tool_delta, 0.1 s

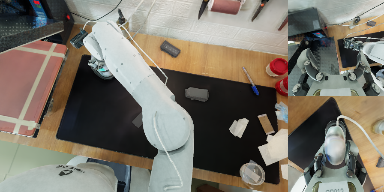R -175 695 374, -25 94 21, 66 0 76, 59. L -313 387 434, 19 84 51, 94 0 -35, 126. Camera 774, 0 95 31, 100 0 0

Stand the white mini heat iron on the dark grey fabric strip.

R513500469500501500460
